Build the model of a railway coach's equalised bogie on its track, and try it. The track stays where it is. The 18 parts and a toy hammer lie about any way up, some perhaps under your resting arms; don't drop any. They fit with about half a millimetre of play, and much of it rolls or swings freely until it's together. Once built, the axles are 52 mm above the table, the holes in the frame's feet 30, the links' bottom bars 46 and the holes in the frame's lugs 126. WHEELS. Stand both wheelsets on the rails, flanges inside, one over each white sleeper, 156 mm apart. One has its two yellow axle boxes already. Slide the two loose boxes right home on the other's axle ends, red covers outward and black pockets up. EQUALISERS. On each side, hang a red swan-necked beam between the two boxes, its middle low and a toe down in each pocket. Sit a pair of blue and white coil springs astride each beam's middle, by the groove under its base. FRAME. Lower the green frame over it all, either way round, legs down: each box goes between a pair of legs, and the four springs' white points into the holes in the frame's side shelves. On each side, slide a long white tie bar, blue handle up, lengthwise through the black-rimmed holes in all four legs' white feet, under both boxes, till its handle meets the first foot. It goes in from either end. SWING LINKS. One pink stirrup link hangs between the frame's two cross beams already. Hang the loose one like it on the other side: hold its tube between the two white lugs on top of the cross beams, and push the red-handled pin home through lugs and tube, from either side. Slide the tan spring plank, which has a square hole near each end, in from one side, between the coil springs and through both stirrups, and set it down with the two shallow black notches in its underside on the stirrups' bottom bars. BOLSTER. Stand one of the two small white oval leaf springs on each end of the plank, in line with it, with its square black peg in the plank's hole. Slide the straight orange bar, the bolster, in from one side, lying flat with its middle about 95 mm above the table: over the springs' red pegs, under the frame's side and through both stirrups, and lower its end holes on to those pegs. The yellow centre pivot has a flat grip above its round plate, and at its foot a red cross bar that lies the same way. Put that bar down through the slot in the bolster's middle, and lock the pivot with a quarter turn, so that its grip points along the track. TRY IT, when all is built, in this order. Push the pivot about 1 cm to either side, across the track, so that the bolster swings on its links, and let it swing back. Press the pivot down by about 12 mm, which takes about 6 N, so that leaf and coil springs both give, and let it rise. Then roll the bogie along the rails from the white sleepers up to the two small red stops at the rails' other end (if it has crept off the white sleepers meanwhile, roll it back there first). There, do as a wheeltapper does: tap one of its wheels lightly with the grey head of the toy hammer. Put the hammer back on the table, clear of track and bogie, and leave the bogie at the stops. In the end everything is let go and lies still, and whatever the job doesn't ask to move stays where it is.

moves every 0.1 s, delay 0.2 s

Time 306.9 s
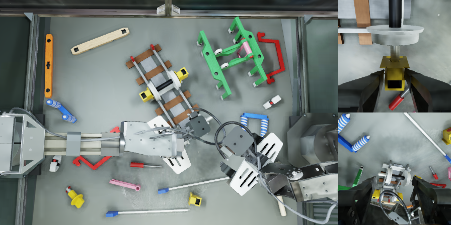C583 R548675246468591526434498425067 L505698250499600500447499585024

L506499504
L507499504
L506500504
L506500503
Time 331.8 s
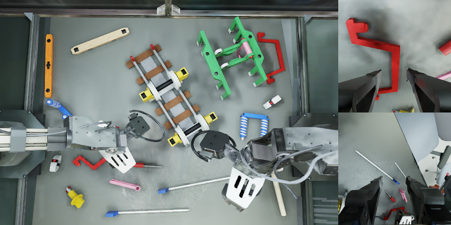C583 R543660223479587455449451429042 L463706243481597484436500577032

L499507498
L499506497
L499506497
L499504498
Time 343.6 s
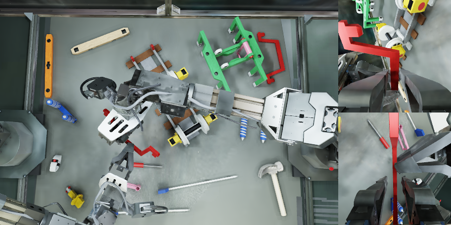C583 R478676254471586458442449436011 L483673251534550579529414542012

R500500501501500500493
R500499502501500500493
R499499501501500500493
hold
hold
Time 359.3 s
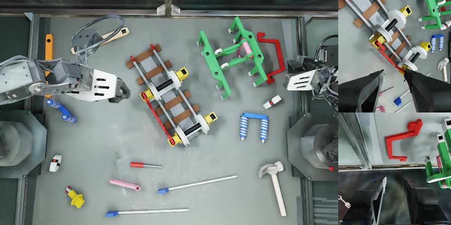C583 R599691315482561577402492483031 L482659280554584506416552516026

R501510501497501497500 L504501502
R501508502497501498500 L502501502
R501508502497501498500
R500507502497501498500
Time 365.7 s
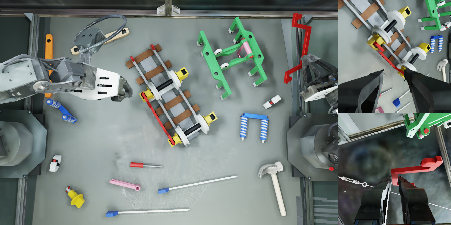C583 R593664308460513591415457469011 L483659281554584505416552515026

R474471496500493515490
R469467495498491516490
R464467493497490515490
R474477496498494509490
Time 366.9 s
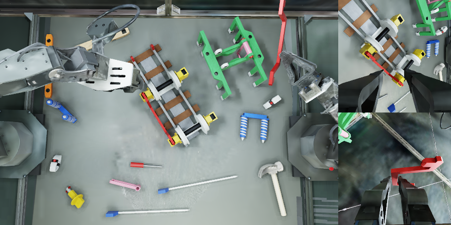C583 R568643302440503580450421465011 L491658287554584505416552515026

R463485497492497508490 L528491523
R460490498491498507490 L528491524
R457494499490499506490 L529490526
R458495499491500505490 L527491525
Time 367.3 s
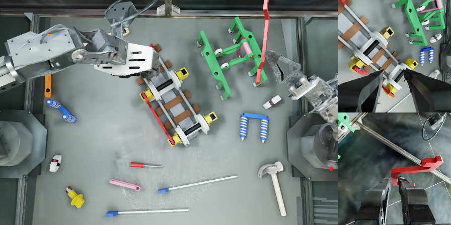C583 R557639302438506578460412474011 L501656295553584505416552515026

R460504501492501502490 L528489525
R462512504493502500490 L529488525
R465514505494502499490 L528489524
R471519507496502496490 L527489524
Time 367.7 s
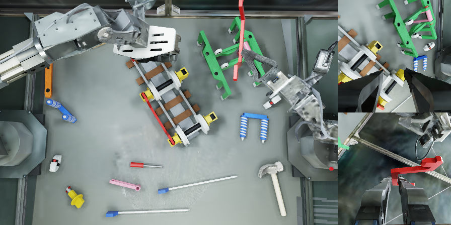C583 R543643303439514578462408487011 L513653304553585505416552516026

R478523509497503494490 L525490523
R483523510498503494490 L522491520
R487515508499502496490 L514490514
R490511507500501496490 L511493511
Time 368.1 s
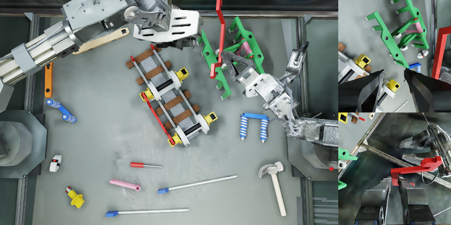C583 R537651305443521579456410493011 L522652311553585505416552516026

R491509507500501496490 L510494509
R492509507500501497490 L509494509
R493506506500500497490 L507494507
R494505505 L505494506
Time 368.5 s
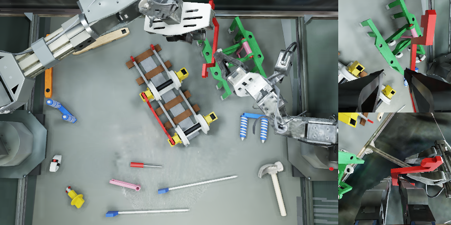C583 R535657306445526580452413495011 L527653314553585505416551516026

R494502505 L503493505
R494501504501500499490 L502493504
R494501504 L502494503
R493500503501500498490 L503494502
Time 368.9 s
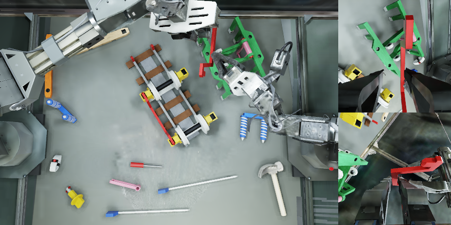C583 R535659307446527580450414496011 L529654315553585505416551516026

R494500504 L503495502
R494500504 L502493502
R495498503 L501494500
R496496503 L500492499
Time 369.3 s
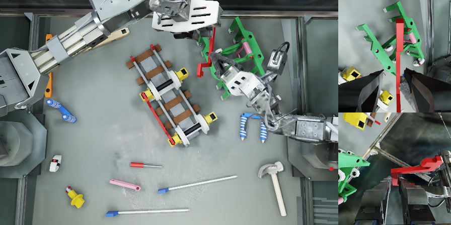C583 R534661307447529580448415496011 L530655316553585505416551516026

R495495502 L499490500
R495495503 L499491499
R495495503 L499490500
R497496502 L499491500
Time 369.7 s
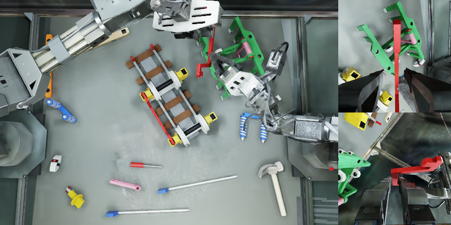C583 R534661308447528580448414496011 L530655316553585505416551516026

R498498501 L499493499
L499492500
L499493500
L499493499
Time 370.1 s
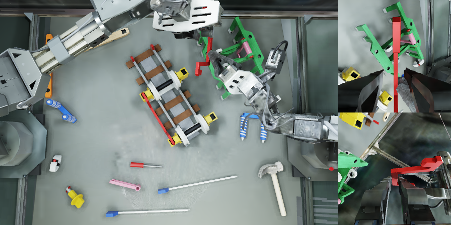C583 R533660308447528580449414495011 L530655316553585505416552515026

L499494499
L500497499
hold
hold
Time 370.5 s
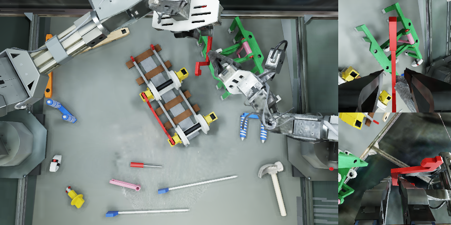C583 R533660308447528580448414495011 L530653316554584505416552515026

hold
L502503501
L504507501500501501500
L507512503
L509519503
L508522502
L508522502
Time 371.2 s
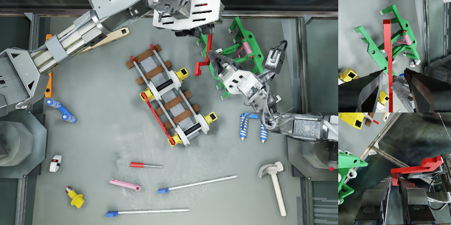C583 R533660308447528580448414495011 L531653316554584506417553516026

L508520501
L508520501
L508519500
L508520499
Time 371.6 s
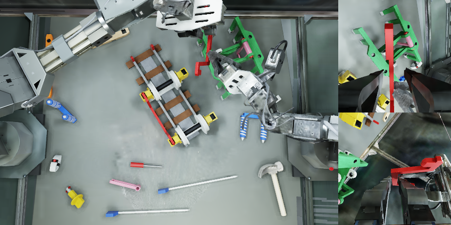C583 R533660308447528580448414495011 L533656317554584506417553515026

L508519499
L506517498
L505515498
L504514499
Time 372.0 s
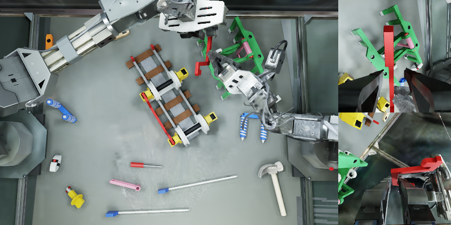C583 R533660308447528580448414495011 L534658317554584506417553515026

L503514499
L503514498
L503512498
L502511499
L502507498
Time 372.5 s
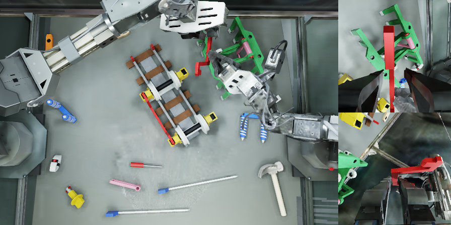C583 R533660308447528580448414495011 L534660317554584506416552515026

L501503500
L501502499
hold
hold
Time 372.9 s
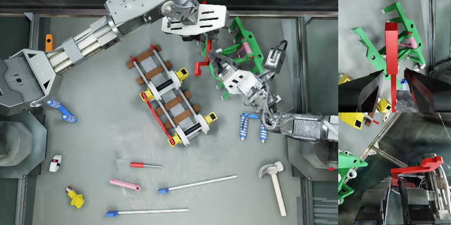C583 R533660308447528580448414495011 L535661317553585505416552516026

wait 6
L500500500500500500474
L499499501500500500474
L499500501500500500488
L500499501500500500494
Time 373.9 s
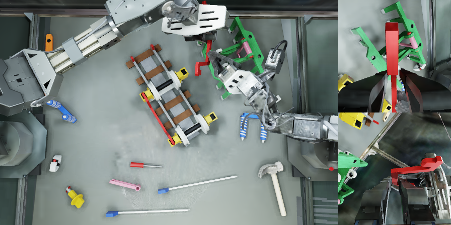C583 R533660308447528580448414495011 L535662317553585505416551516006

L500499500500500500495
L500499500500500500495
hold
hold
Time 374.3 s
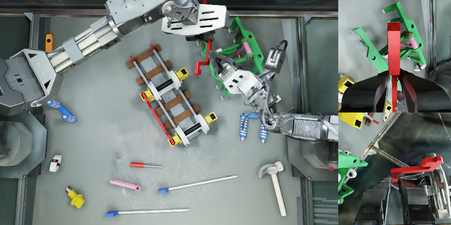C583 R533660308447527580448414495012 L535661317553585505416551516006

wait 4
R500501500500500500515
R500500499500500500515
R500501500500500500511
hold
hold
hold
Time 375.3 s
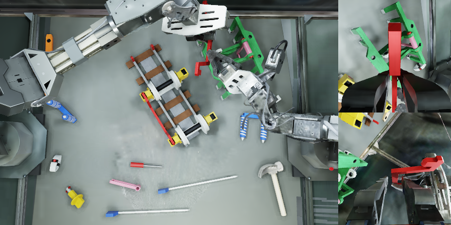C583 R533660308447527580449414495025 L535661317553585505416551516006

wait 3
R505499493
R509498487500499499500
R516493479
R521490474
R528483478500502503500 L499485500501500497495
R531478483501504505500 L499470499503499495495
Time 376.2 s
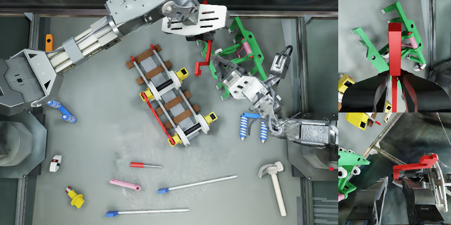C583 R537658303446528580448415494025 L535661317553585505416551516006

R529465500502507509500 L497454497503498493495
R525456513502509511500 L497439493503497490495
R519457521502510511500 L496446489501495492495
R512459524502509511500 L495458486499493496495
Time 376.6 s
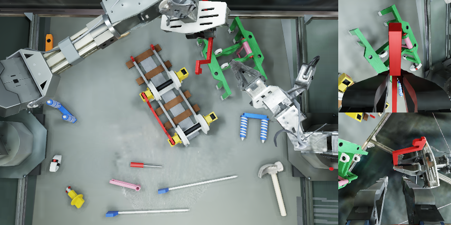C583 R547647300449521584456410496025 L535652317557582508418555515006

R507462523503508509500 L496467485498493498495
R503463525503507509500 L495477483496492500495
R501463527503507509500 L494487483494490502495
R499466525503507508500 L494493484494491503495
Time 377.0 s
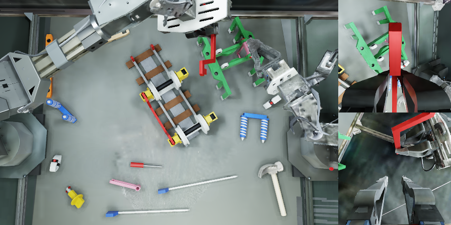C583 R551633310458512590468405498025 L533643311556582510418557502006

R497467526502507508500 L494499484494491505495
R495466527502506508500 L494505484493491506495
R496465527503506508500 L494510484493490507495
R494466529503506508500 L495518484493489508495
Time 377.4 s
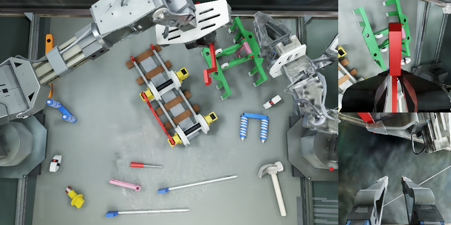C583 R551622319465506593477403498025 L532645306550586509415550486006

R490468529503505508500 L495526483493489511495
R491474524502504506500 L495527486494492510495
R489481521502503504500 L495534487494491512495
R485486519501502503500 L494540486493489513495
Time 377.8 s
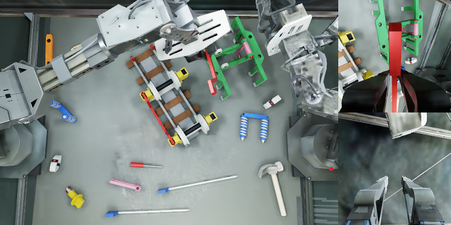C583 R548613328471501596485401497025 L531651301540591508413541472006

R487489516 L494539487494491513495
R490490512 L495540488495492513495
R493492509 L494544488495492513495
R494494508501500501500 L493545490496491513495
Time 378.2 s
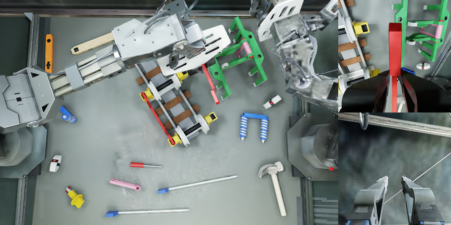C583 R544611333472501596486401497025 L529662296527596505413527459006

R497494505 L494547490496492513495
R498494503 L496548491497494513495
R499493501 L496544493497495512495
R499493501 L497541495498496510495
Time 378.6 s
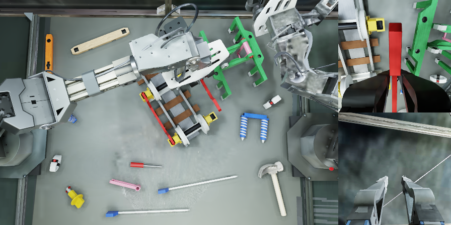C583 R543611334472501596487401497025 L528675293516599503414515451006

R499493501 L498538498498497508495
R500494501 L499534498499498507495
R500497502 L498526499499499506495
R500497501 L498521499499499504495
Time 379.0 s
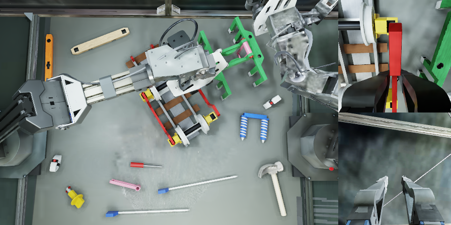C583 R543610334472500596487401496025 L528689292505600501415505448006

R500498500 L498518500499499503495
L498517500499499503495
L497517499499499504495
L498515499
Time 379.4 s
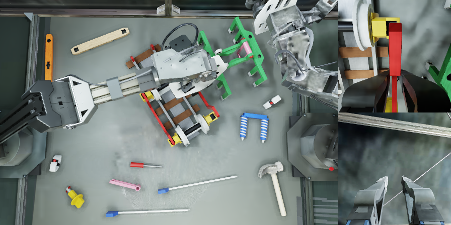C583 R543609334472500596488401496025 L528694292503600500415503448006

L498510500
L498508500
L498509500
L497510500
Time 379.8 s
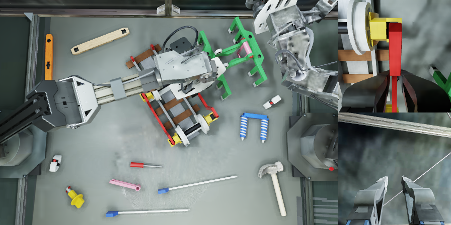C583 R543609334472500596488401496025 L528697292502600500415502447006

L496512498
L496511498
L495509499
L496507499
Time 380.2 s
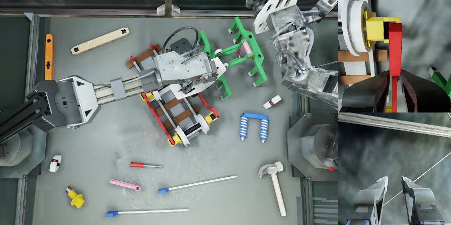C583 R543609334472500596488401496025 L529698292503600500415502447006

L495506499
L496506498
L496505498
L497505499
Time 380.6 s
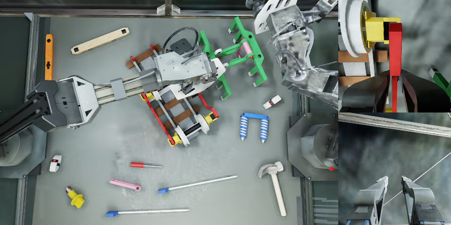C583 R543609334472500596488401496025 L528699292502600500415502447006

L498503500
L498502500
hold
hold
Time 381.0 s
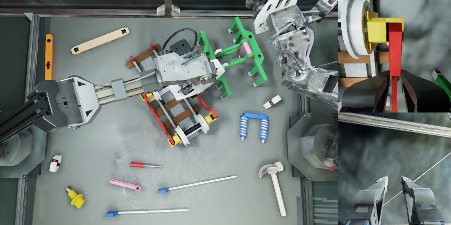C583 R543609334472500596488401496025 L528700292501600500415501447006

hold
hold
L500500501
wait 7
L501501500
L500503500
L499506500501500500495
L499507499
L499507500
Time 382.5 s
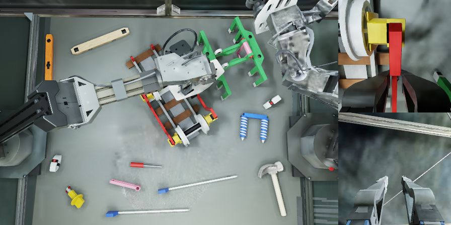C583 R543609334472499596488401496025 L528702292501600500415501447006

L499507499
L499509498
L499510498
L498510498
